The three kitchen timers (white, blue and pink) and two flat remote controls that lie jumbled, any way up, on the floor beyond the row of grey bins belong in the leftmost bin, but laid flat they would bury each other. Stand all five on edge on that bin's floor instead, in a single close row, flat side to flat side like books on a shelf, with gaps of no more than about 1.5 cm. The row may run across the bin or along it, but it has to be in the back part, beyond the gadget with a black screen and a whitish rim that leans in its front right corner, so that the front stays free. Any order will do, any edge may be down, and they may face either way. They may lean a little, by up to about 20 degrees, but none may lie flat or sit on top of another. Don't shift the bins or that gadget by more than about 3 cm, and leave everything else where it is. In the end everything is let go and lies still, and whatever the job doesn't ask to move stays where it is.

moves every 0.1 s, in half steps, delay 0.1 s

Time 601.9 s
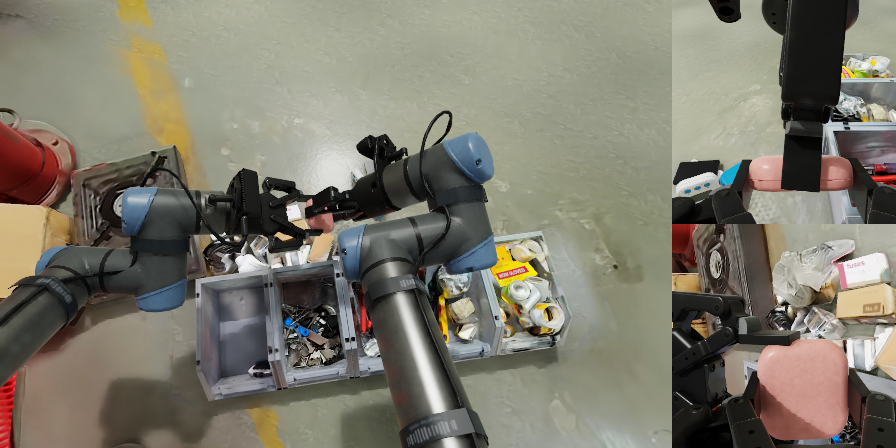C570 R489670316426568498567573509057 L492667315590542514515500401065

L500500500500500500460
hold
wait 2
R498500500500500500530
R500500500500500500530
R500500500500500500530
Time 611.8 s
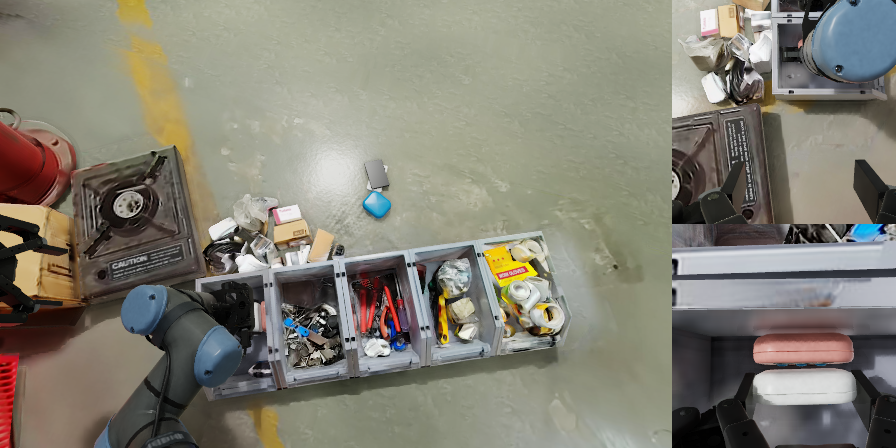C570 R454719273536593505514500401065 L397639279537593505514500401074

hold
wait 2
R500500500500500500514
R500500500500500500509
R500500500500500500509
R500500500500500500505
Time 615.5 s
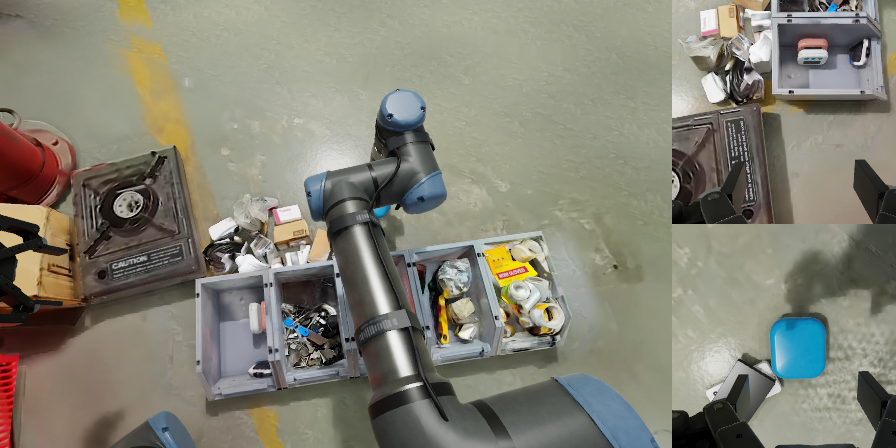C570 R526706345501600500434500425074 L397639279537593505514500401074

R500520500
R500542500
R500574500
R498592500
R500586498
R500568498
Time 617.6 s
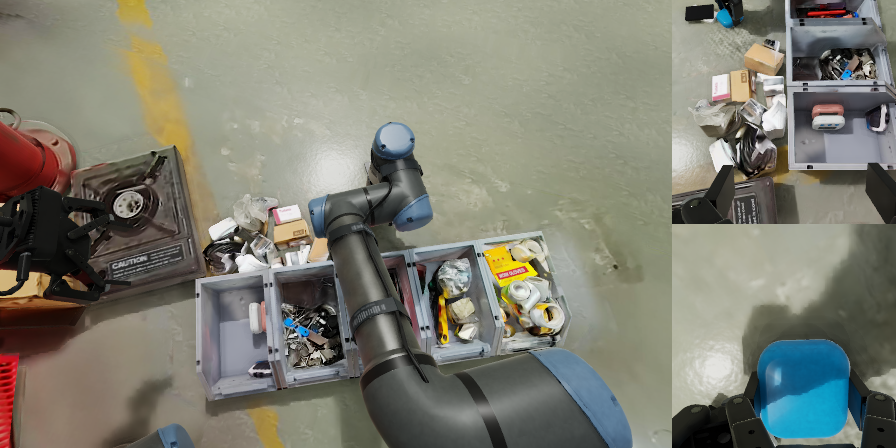C570 R526727345501600499434500425057 L421645290556582508514501401087

R475396482496512511490 L599528544503500473500
R448384460491528520490 L599528546503500473500
R434388447488538524490 L599528546504500475500
R418390435485544531490 L599530546502500475500
R418392435483544531490 L599530544501500473500
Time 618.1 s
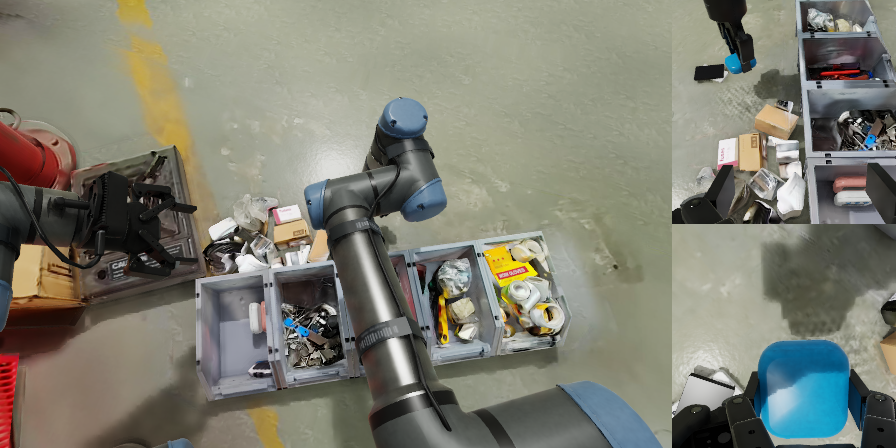C570 R516705337487599494422486439057 L444651300572568511514501401087

R415392433483544531490 L599530544501500473500
R415392433483546531490 L599528544503500473500
R417394433485544531490 L595526542504500475500
R420394437485544531490 L588526540502502477500
R437418450488534524490 L566520529501502484500
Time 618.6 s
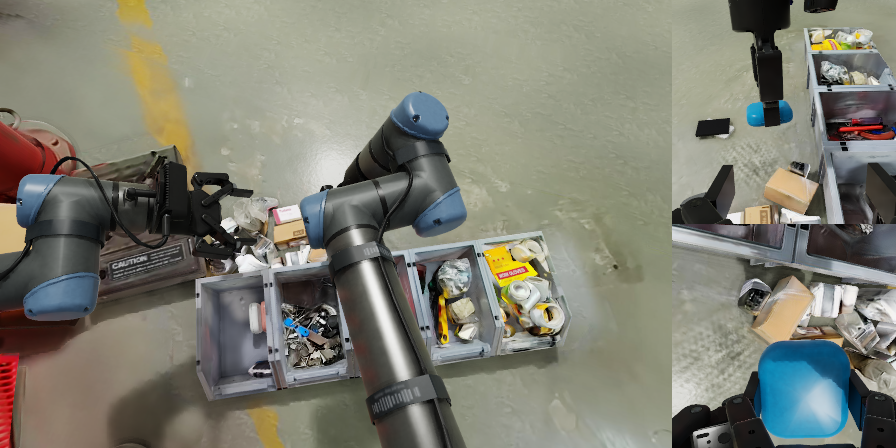C570 R497681322459591491413458474057 L467657311585551512514501401087

R453438463491524518490 L546516520500500488500
R479470483497510509490 L520506509501498494500
R491484493 L507506503
hold
hold
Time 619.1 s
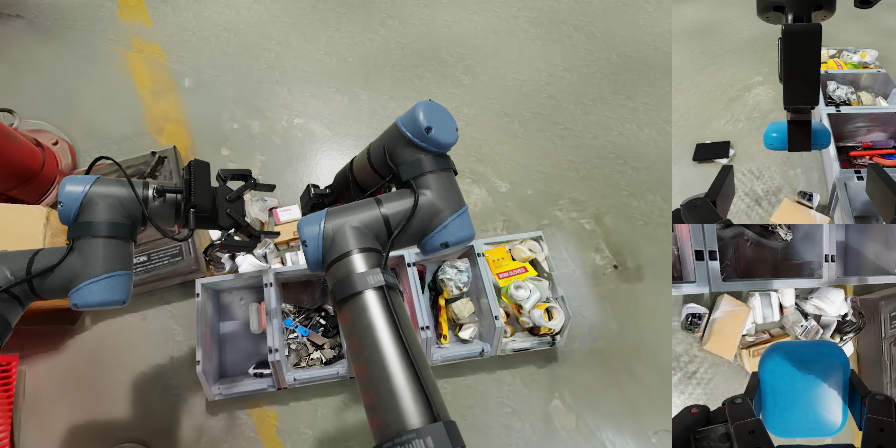C570 R489671316449586492415449488057 L474659314588545513514501401087

hold
hold
hold
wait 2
L524510500
L549520502
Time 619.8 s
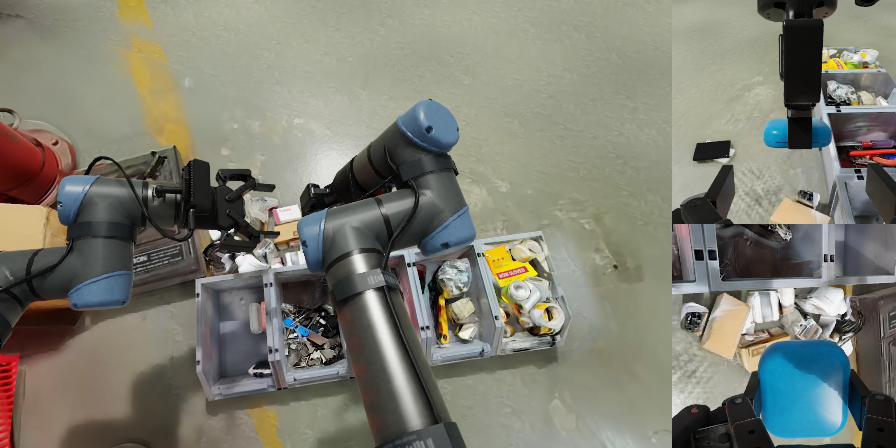C570 R489671316449586493415449488057 L475660314588545513514501401087

L571532502
L574534505
L564532505
L552526507
L527514505
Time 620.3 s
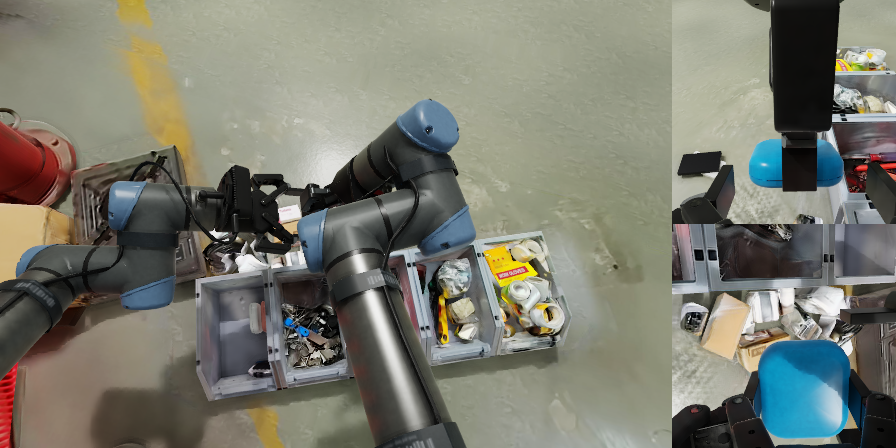C570 R489671316449586493415449488057 L489666315588545513514500401087

L513504502
hold
hold
L500498500500500502460
L500498500500500502460
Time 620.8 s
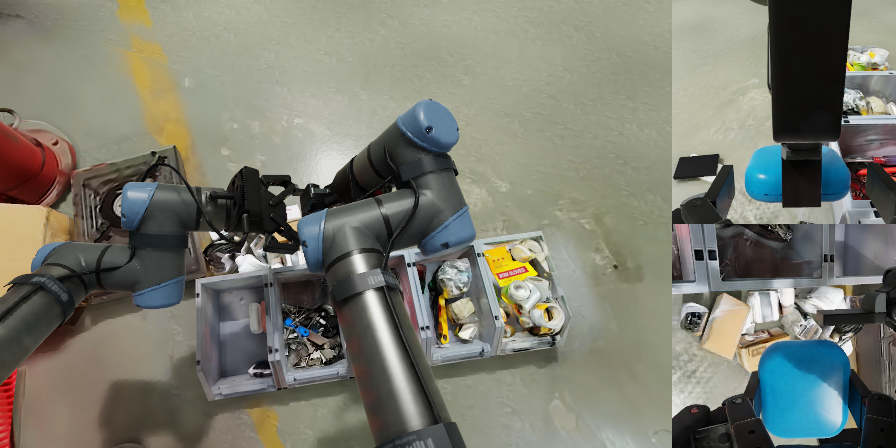C570 R489671316449586493415449488057 L491668315588545513514500401087

L500498502500500500460
L502498502500502500460
L504498499500502500460
L504498499500502500460
L502498500502500500460
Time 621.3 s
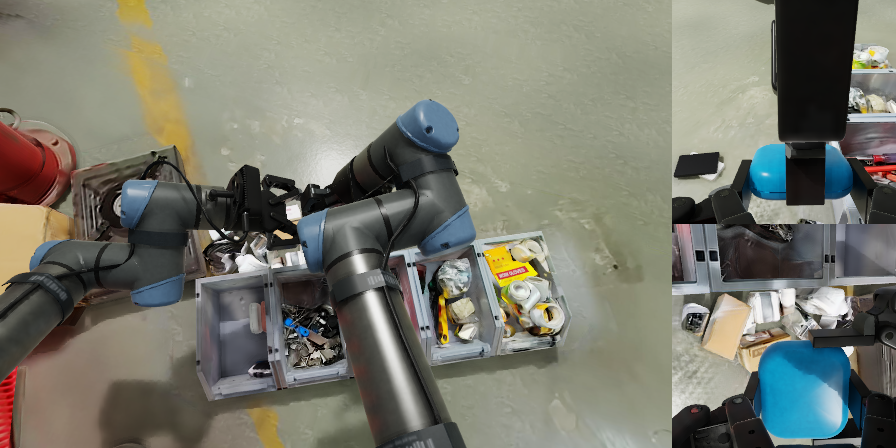C570 R489671316449586493415449488057 L491668316588546512514500401065

hold
hold
hold
hold
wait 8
R498500500498500500517
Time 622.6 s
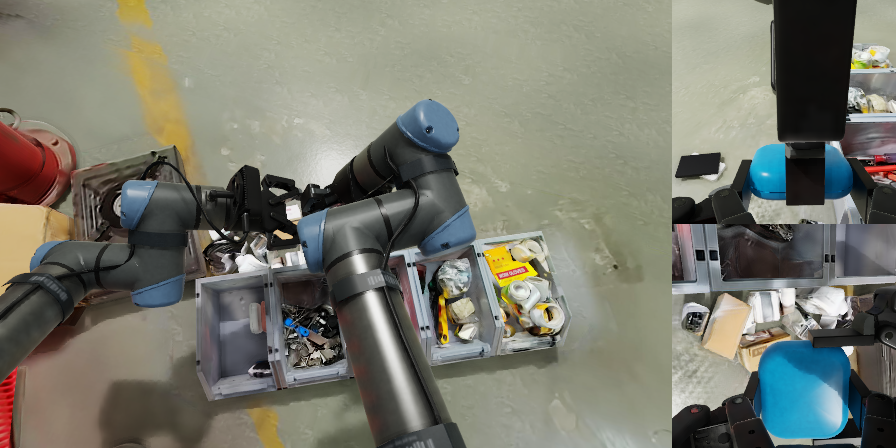C570 R489671316449586493415449488057 L491668316588546513514501401065

R498500500498500500517
R498500500500500500517
R500502500500500500513
R513482502
R525460504
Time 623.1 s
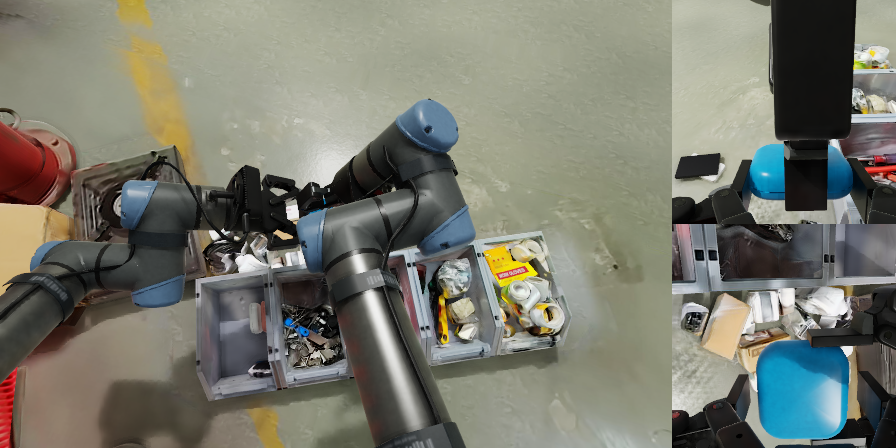C570 R489670316449586492415449488074 L491668316588546512514501401065

R551472538503500491500 L485504482498500511490
R568500565503498483500 L468508467496500521490
R577548594505496473500 L432512437493500542490
R572576601505496471500 L411518418493500556490
R567596606505496469500 L393520401491500566490
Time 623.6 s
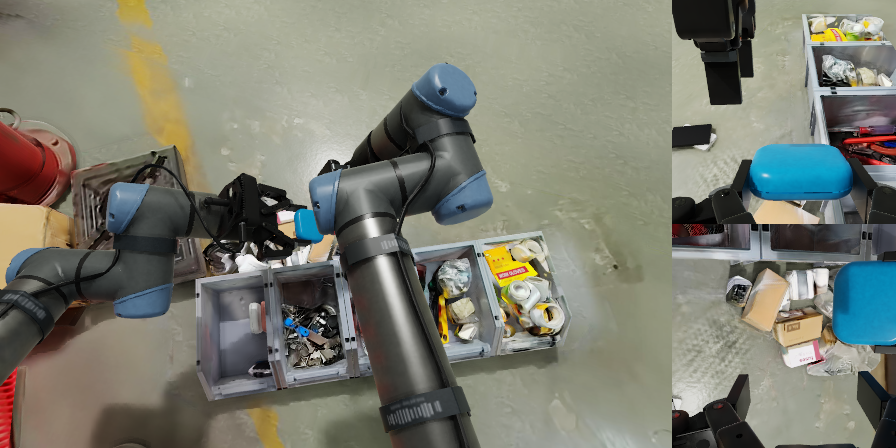C570 R502670328460591494410459485074 L484670308579561511514500401065

R567596606505496469500 L393522399492500568490
R567596606504494467500 L391522397490500569490
R567594606504494467500 L391520397492500568490
R567594604505494469500 L393528401491500566490
R566592602505496469500 L398536404491500565490
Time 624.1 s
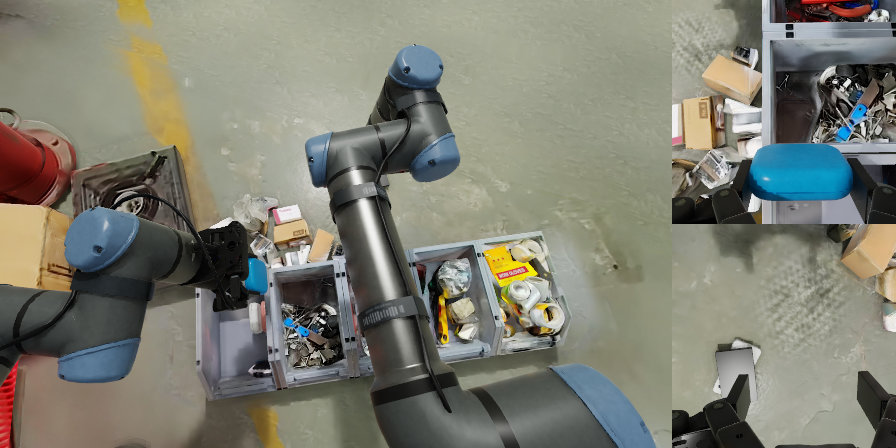C570 R517691353485599497403485479074 L458675284535594505514500401065

R554574580504496475500 L427568431494500548490
R540556558503498481500 L451592454495500531490
R521530527501498492500 L480592481498500513490
R510516510 L490572492
R502506500 L500538500
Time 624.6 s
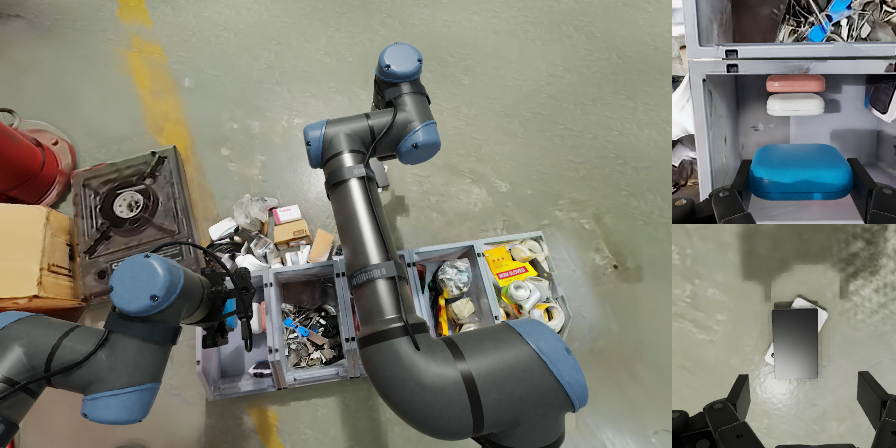C570 R526703368500600500403500476074 L445691272506600501514500401065

R502506500 L500516500
R502504500
R502506500
R502506500
R502504500
R502504500
R502506500
R502506500
R502506500
R502506500
R502504500
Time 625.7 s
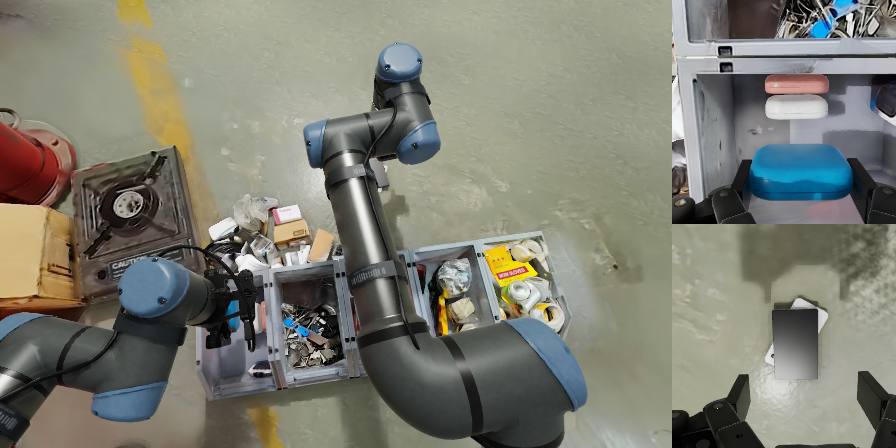C570 R526704368500600500403500476074 L445695272506600501514500401065

hold
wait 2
R502520500500500500495 L500524500
R502540500500500500495 L502548498
R502572500500498500495 L503584495
R500590498 L503602493
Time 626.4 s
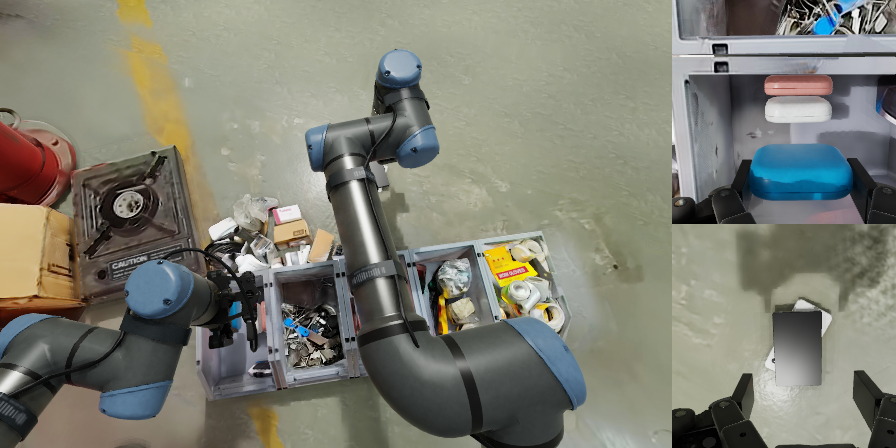C570 R526709368500600500403500476069 L445700272506600501514500401065

R500584498 L505594495
R500566498 L506570497
R500546500 L508544499
R500538500 L506534499
R500520500 L504518499
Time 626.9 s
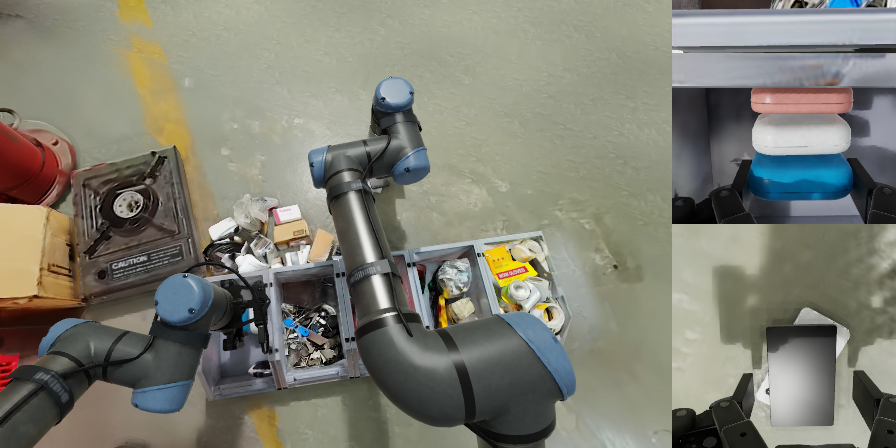C570 R526724367500600500403500476068 L447717272506600501514500401065

R500508500 L500508498
hold
hold
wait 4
R500500500500500500460 L500500500502500500514
R500500500500500500460 L500500500502500500509
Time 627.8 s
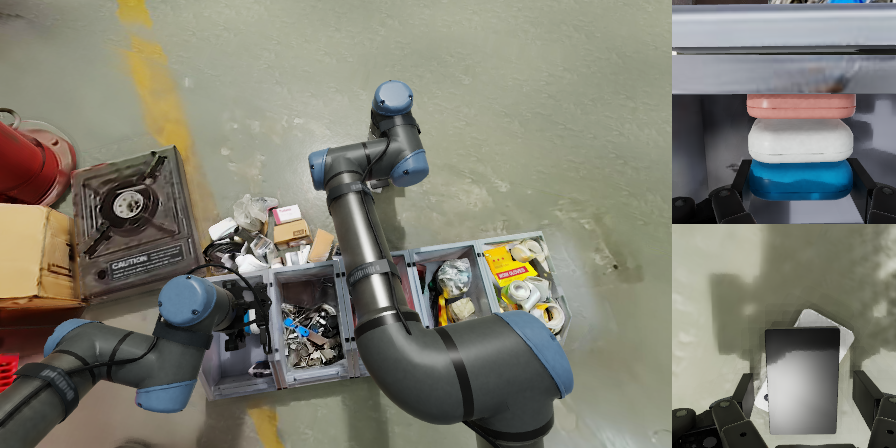C570 R526726367500600500403500476068 L447718271506600501514500401065

R500500500500500500460 L500500500500500500509
R500500500500500500460 L500500500500500500506
R500500500500500500460 L500482500
R500500500500500500460 L498464500
R500478500500500502460 L496426501
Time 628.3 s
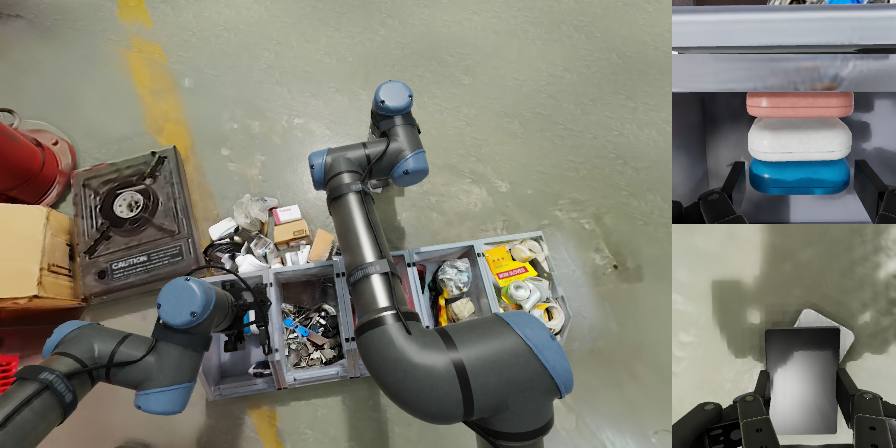C570 R526726367500600500403500476046 L447717271506600501514501401074

R500456498 L494400501
R489420486505488507490 L494372503500500498500
R479396473510476512490 L495364505499500496500
R456392443519454525490 L514370532504500475500
R442402421522438533490 L533382559506500454500
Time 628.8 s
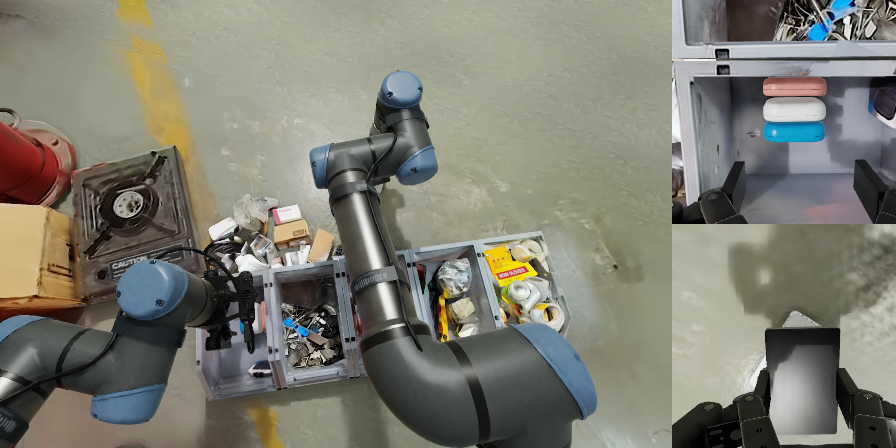C570 R524713364494600503406496466046 L446692272509600501514500401074

R433408404527428540490 L552406590510500431500
R433408406527426540490 L560420601511500423500
R433408404527428540490 L566432610512500417500
R433408404529426540490 L566430610512500417500
R433410404529428540490 L564430609510500419500
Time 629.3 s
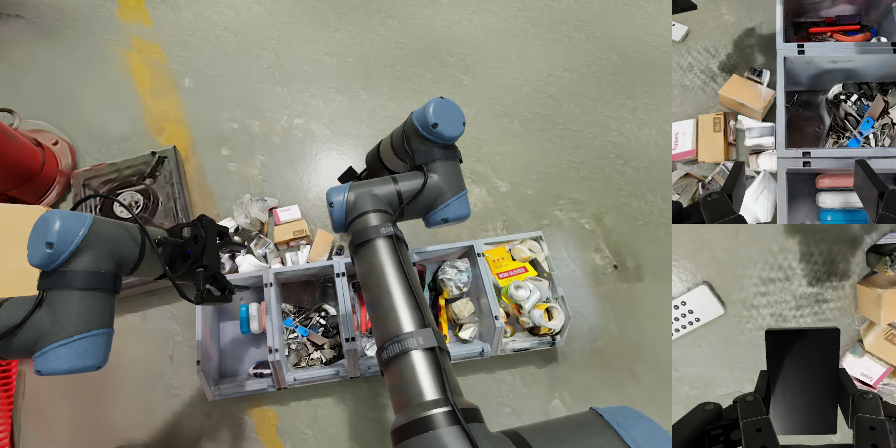C570 R508693342460591509444483419046 L459671293561579509514500401074

R435410404529426540490 L561432605511500421500
R435412404527428540490 L547448581507500438500
R437414403525430538490 L533462559506500454500
R451432425520446531490 L515482528502500479500
R464450445516460522490 L506494513503500491500
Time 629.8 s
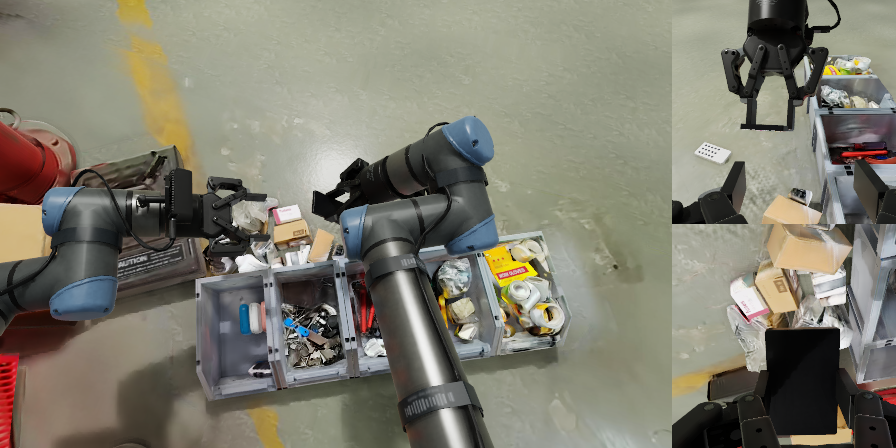C570 R493673321431573495501494400046 L470659312591539513514500401074

R481476473508480511490
R492488487505492503490
R498496498
R498496500
R498496498
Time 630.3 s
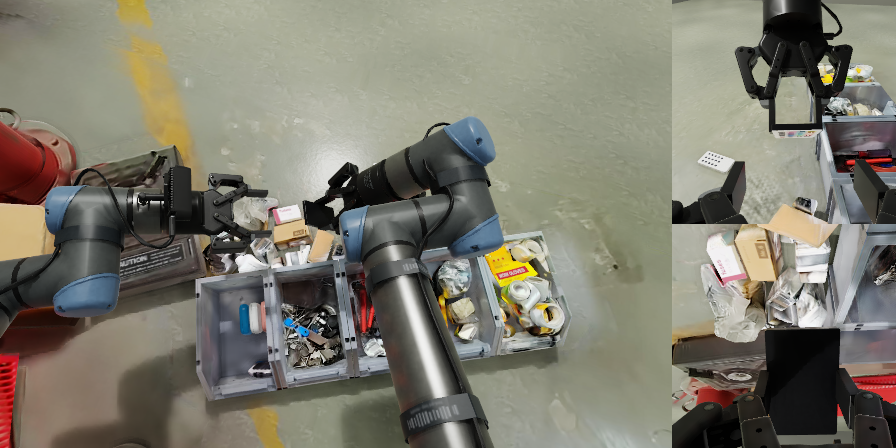C570 R490669316428568490514500401046 L470658313592537513514501401074

R498496498
R498496498
R498496498
R498496498
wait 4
L524508500
L549516502
L572524504
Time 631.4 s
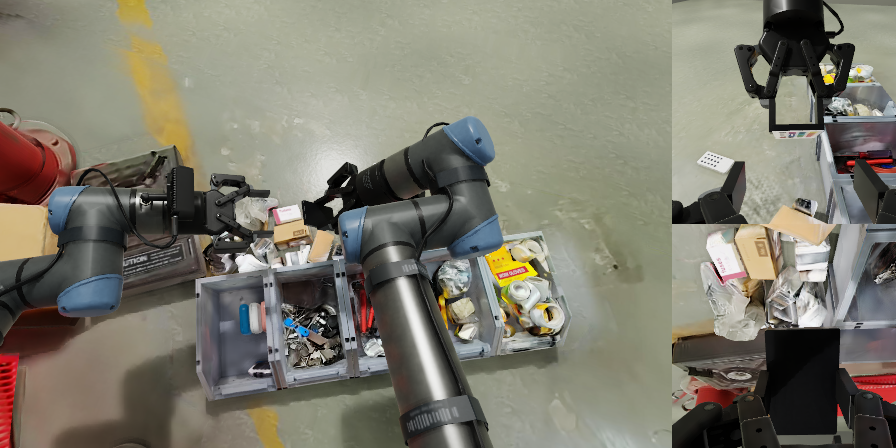C570 R490669316428568490514500401046 L473659313592537513514500401074

L574528505
L566526505
L552522505
L527512505
L511504504
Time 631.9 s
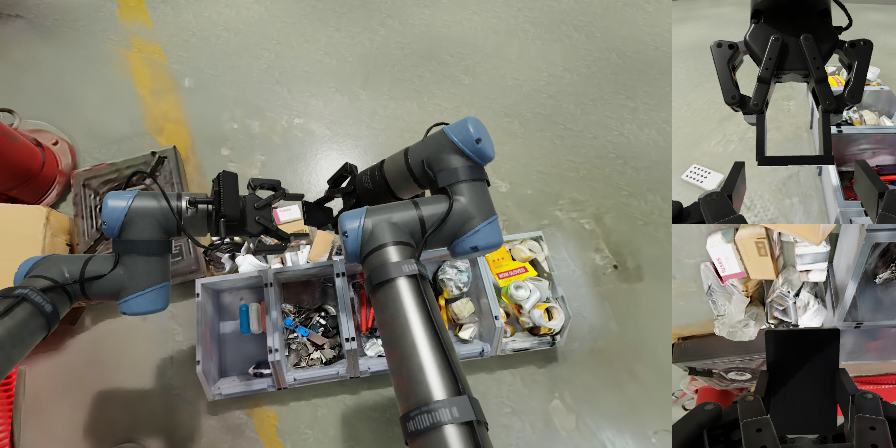C570 R490669316428568490514500401046 L487665314592537513514500401074

hold
hold
hold
L500498502500500502460
L500498500500500502460
L500498500500500500460
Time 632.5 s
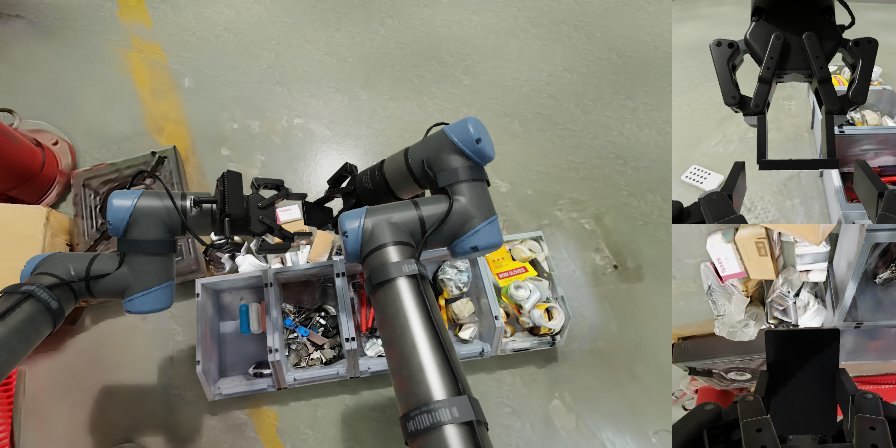C570 R490669316428568490514500401046 L488665314592537513514500401066

L500498500500500500460
L502500498500500500460
L502500498500500500460
L502500498500500500460
hold
